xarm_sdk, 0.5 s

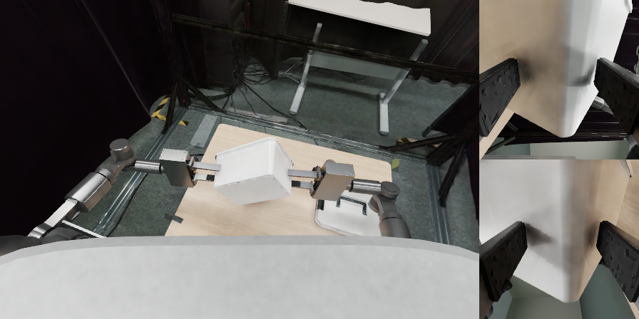R 432 -167 176, 14 99 0, -4 0 -100, 56. L 455 77 171, -12 -99 -1, 4 -1 100, 60. Base. Camera 62 0 837, 56 0 -83, 0 -100 0
right.set_servo_cartesian([431.8, -166.6, 176.4, -90.0, 2.1, -7.8])
right.set_gripper_position(506)
left.set_servo_cartesian([455.2, 76.8, 170.6, 90.4, 2.2, -6.9])
left.set_gripper_position(540)
base.move(0.0, 0.0, 0.0)

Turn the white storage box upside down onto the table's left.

right.set_servo_cartesian([422.0, -129.9, 178.1, -95.0, 44.7, -21.1])
right.set_gripper_position(488)
left.set_servo_cartesian([470.0, 107.6, 175.5, 95.4, 44.7, -6.5])
left.set_gripper_position(522)
